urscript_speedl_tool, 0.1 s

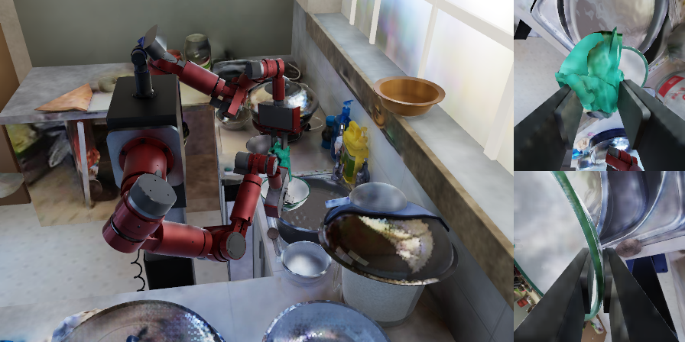R 80 996 1244, 13 89 43, -26 45 -85, 7. L 81 849 1415, 3 98 -20, 81 -14 -57, 32. Camera 1134, 0 56 83, 100 0 0

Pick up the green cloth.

speedl(in_tool([0.000, 0.000, 0.000, 0.00, 0.00, 0.00]), a=5) # right
rq_move(255) # right
speedl(in_tool([-0.002, 0.000, 0.068, 0.00, 0.00, -0.02]), a=5) # left
rq_move(255) # left
